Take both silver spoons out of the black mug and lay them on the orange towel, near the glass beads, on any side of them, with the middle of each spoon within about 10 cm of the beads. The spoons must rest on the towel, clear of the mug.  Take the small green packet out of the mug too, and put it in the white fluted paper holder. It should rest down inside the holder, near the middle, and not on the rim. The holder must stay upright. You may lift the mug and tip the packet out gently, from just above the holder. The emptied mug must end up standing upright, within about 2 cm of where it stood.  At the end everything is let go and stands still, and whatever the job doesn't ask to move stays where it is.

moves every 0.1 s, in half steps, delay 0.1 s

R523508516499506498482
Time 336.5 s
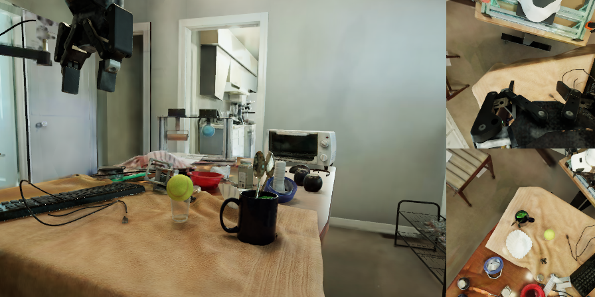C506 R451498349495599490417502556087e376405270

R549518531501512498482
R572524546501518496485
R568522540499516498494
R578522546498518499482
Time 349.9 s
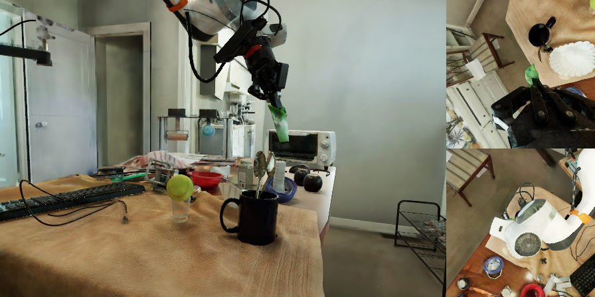C506 R532497422533587463445549568004e440425350

R506572563480490481495
R502576558482492480495
R497578555484492482495
R488584545487494483495
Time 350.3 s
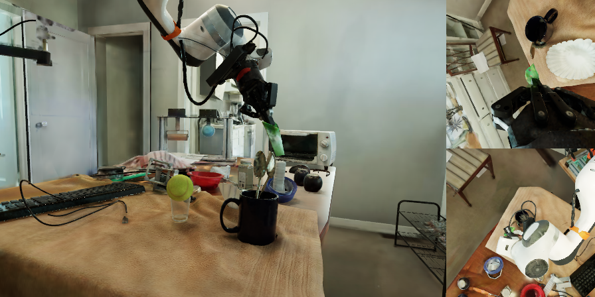C506 R530507430540581458443558558004e440433358

R482586539490496486495
R477588534492496486495
R487568527497498488495
R484572523499498488495
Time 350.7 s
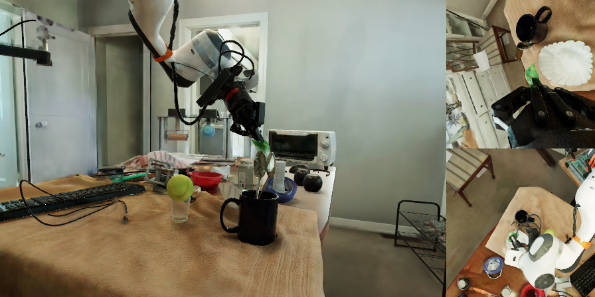C506 R524519434544577454444564553004e438439363

R481576520501498489495
R473588516501498489496
R479578513502498491496
R484580511500498492496
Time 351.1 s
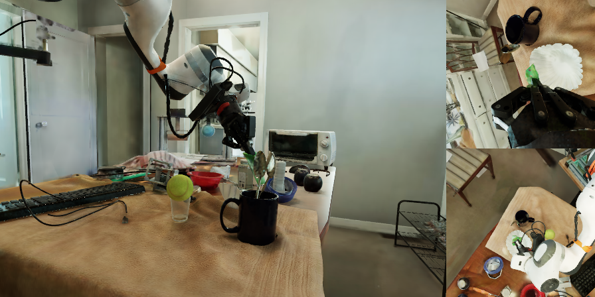C506 R519528436545576453444565552004e436442365

R492576509502496491496
R498574507502498491496
R502564506502498491496
R508558506502498491496
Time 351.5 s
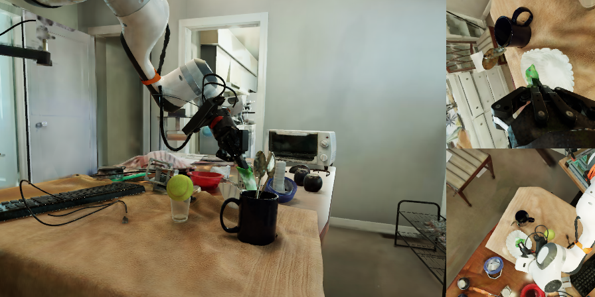C506 R515537436545575452444566551004e435444366

R514550506503498491496
R517546508504498493496
R516542506504498493496
R514538506504498493496
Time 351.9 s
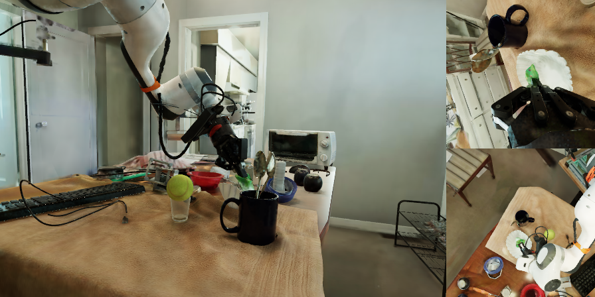C506 R515542435546575452445566551004e435446367

R514538506504498493496
R514536506502498493496
R515534508502498493496
R515532508504498493496
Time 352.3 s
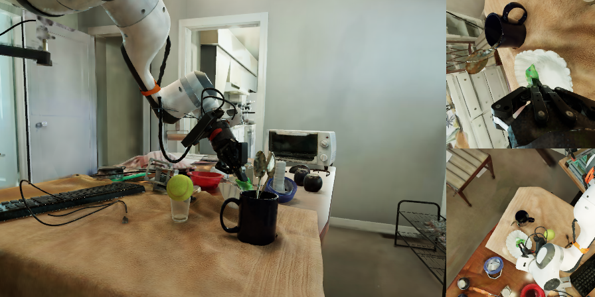C506 R515545435546575452445566551004e436447368

R515528510504498493496
R515524510504498493496
R513522509504498493530
R514522511504498493530
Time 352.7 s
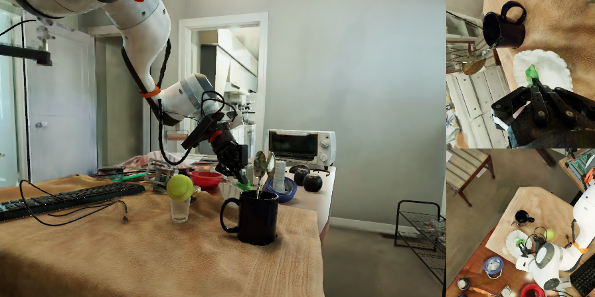C506 R515546435546575452445566550005e436448368

R513520509504498493528
R513520509502498493520
R513522509503498495511
R513522509503498495500
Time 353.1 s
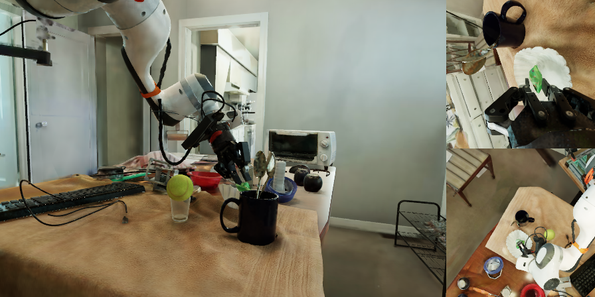C506 R516546435546575452445566551032e436448368

R513520509503498495500
R513520509503498495500
R513520509503498495500
R513520509503498495500
R513520509503498495500
R511520509503498495500
R509514508
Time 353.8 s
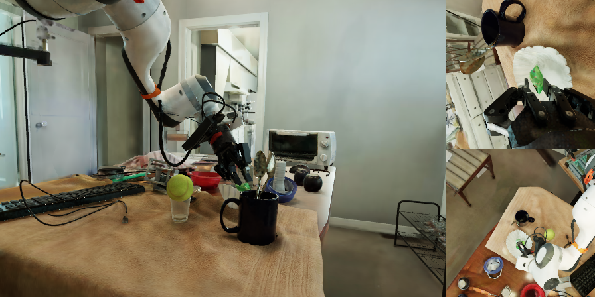C506 R516547435547575453445567550034e436448368

R506508507
R504500505
R504498505
R502496506
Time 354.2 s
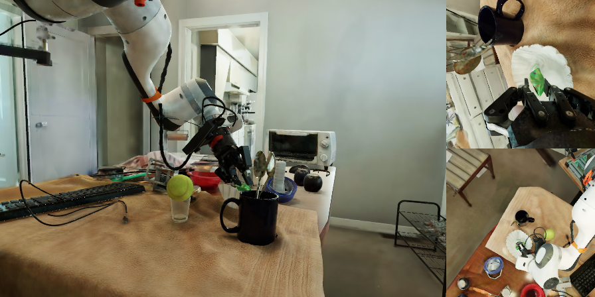C506 R517549435548574453445567550034e436449368

R502498506
R502498506
R502498506
R502498506
R502498506
R502498506
R501498504
R501498504
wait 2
R484466515502506499500
R467434529504510501500
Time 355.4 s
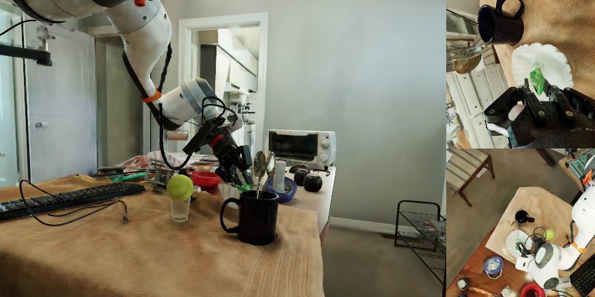C506 R517549436548574454446567551034e436449368

R467420516509522503500
R471418494514532506500
R483424470520542511500
R492430452522548512500
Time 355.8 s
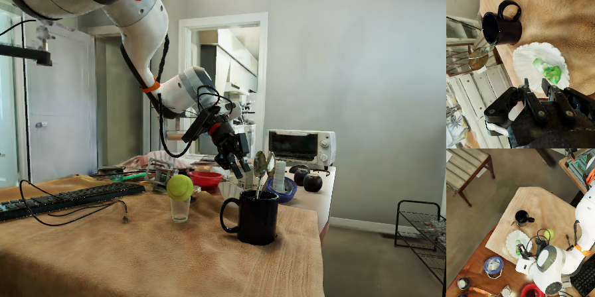C506 R515539440546576455452564559034e435448368

R498432442523552514500
R496434438523552516500
R492436438523552516494
R486438439523552516494
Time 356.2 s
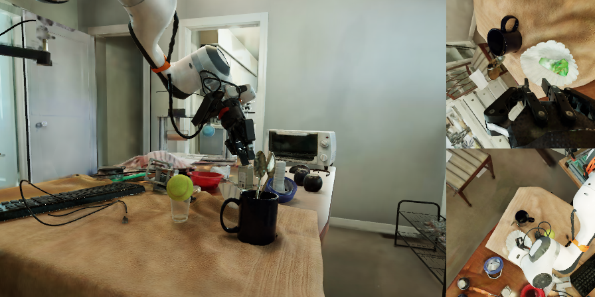C506 R518530434533583456466554577033e438442364

R481442441523552516495
R479446442524550518500
R477452442524550518500
R477456442524550518500
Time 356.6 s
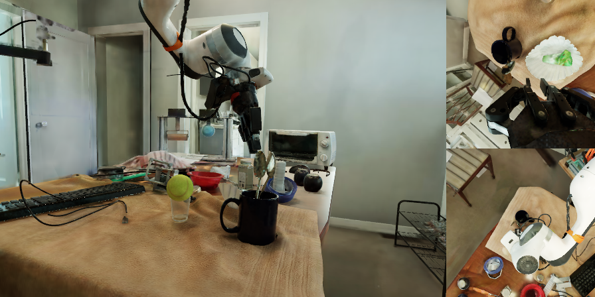C506 R521522429519590461485542589027e442436358

R478460446526550517500
R477464450525550515500
R480470454527550515500
R481476458529550514500
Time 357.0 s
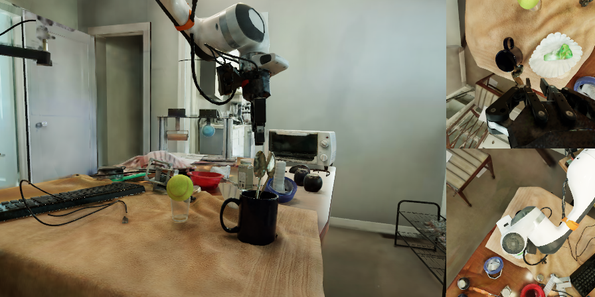C506 R523517422506595469506531595027e444429352

R482482460529550514500
R484486461529550512500
R482488461529550512500
R483490463529550512500
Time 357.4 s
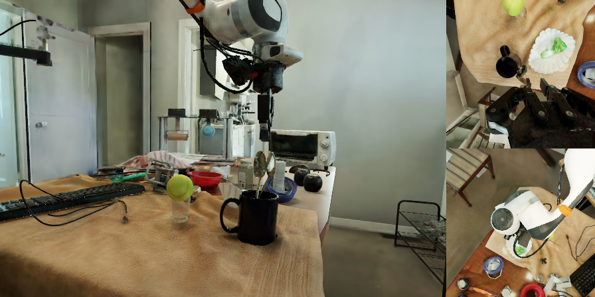C506 R525515418496598482529518594027e445424345

R477490471522534510500
R476490474520532511500
R475490478519530509500
R475492480519532509500
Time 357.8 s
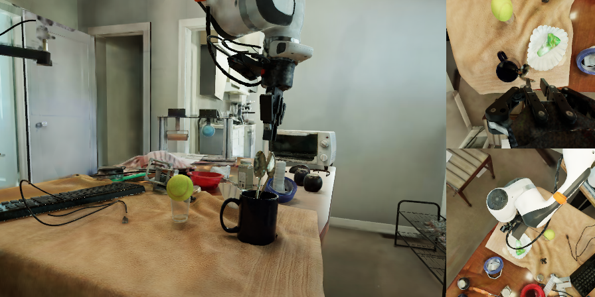C506 R527514414491599493546510588027e445420340

R477492480517528509500
R477490480517524508500
R480490481517526508500
R480490481519528509500
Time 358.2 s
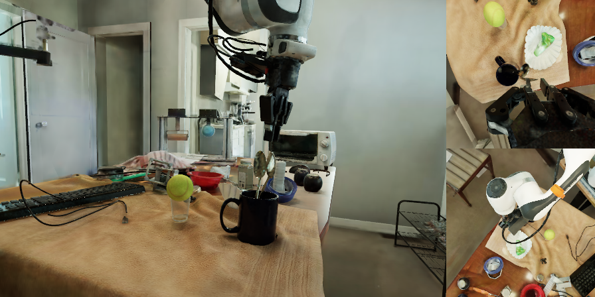C506 R527514412489599502557505582027e445417337

R478490483515522508500
R475490486511514507500
R474490491508508506500
R472490496506504505500
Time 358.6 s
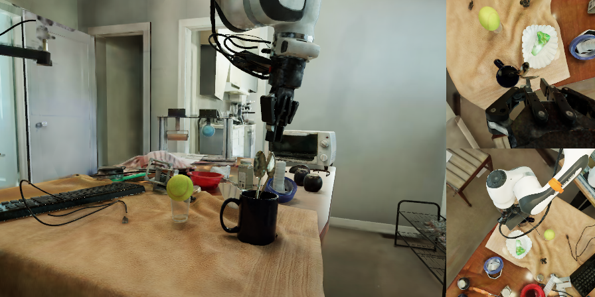C506 R528514411488599508564502577027e444415334

R472490498506504505500
R474490497506502505500
R475490499506502505500
R475490499506502505500
R475490499506502505500
R475490499506502505500
R475490499506502505500
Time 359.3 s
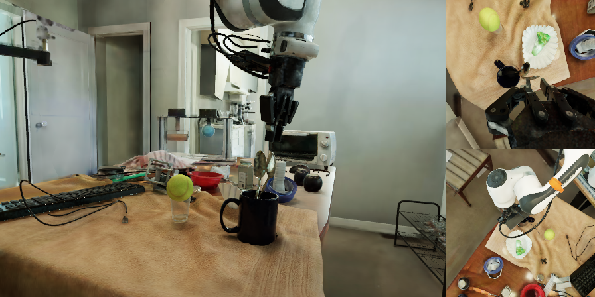C506 R528514410487599508565502576027e444415334

R479492498
R483494499
R489496499
R494500500
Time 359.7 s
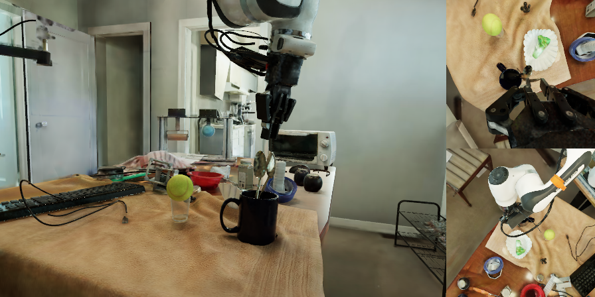C506 R525513410486599510566502575027e443413333

hold
hold
hold
hold
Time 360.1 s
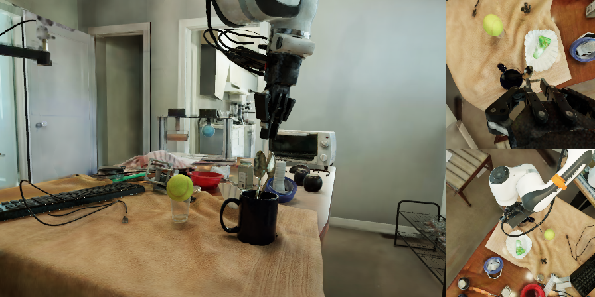C506 R525513410486598510566502575027e442413332

hold
hold
hold
hold
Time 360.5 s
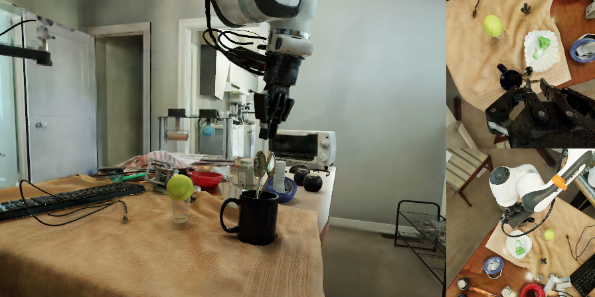C506 R525513410486598510566502575027e442413332

hold
hold
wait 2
R488518508493506490500
R477538515484514480500
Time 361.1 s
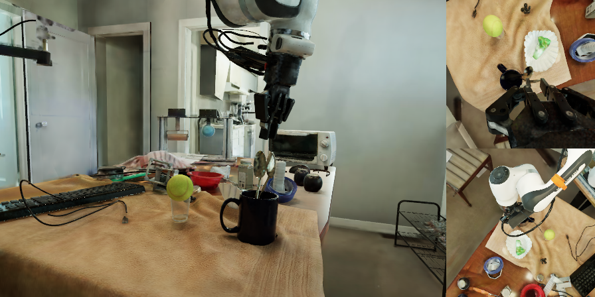C506 R525513410486598511566501575027e442413333

R471556515481516477500
R469564513479514479500
R478554504485510486500
R496542493488508489500
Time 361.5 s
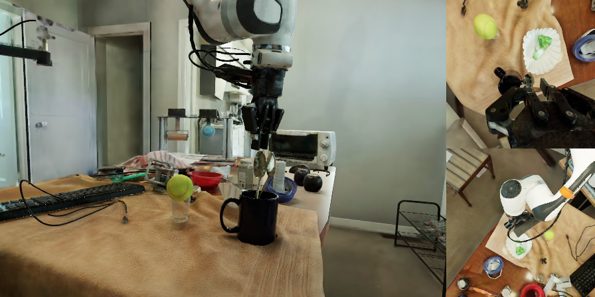C506 R520521414494600505569500572027e440413335

R511534486491508492500
R517530487494506493500
R516526491494506493500
R513524496494504495500
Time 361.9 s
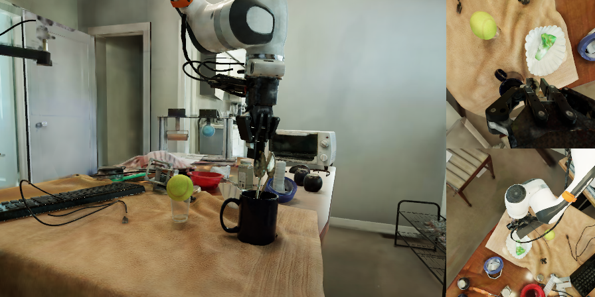C506 R519525413496600504570500571027e439413336

R510518499494504495500
R510514499494504495500
R511510501494504495472
R511508501494504495472
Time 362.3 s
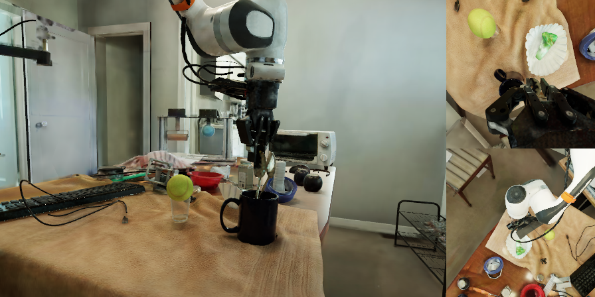C506 R519527413496600504571500571026e440413336

R511508501494504495475
R510508499494504495484
R510508499494504495493
R510508499494502495493
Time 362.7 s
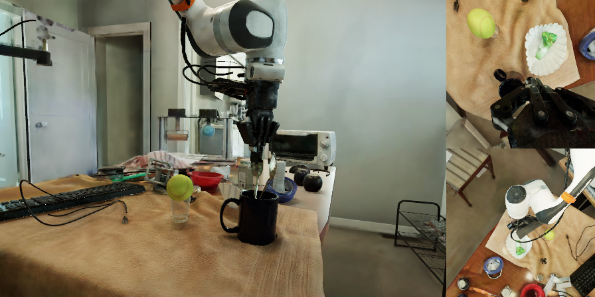C506 R519527413496600504571500570007e440413336

R510508499494502495493
R510508499494502495493
R510508499495502497493
R510508499495502497493
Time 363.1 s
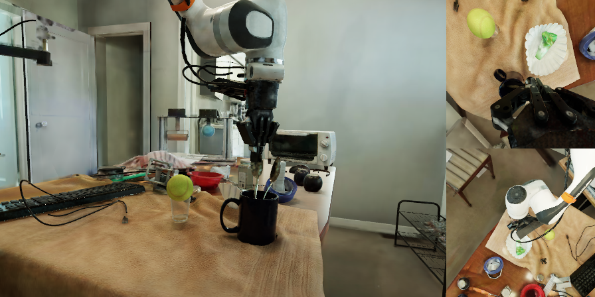C506 R519527413497600504571500570007e439413336

R510508499495502497493
R515486514495502497493
R519464530495502497493
R519442542495502497493
R516426547493502498493
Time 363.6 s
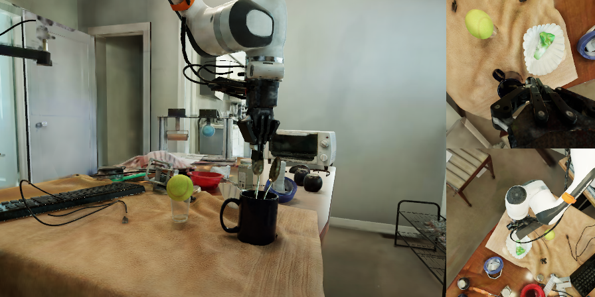C506 R520525414498600504571499570007e439413336

R503408545494502500493
R492394542494500500493
R479382535494500500493
R467372531494502502493
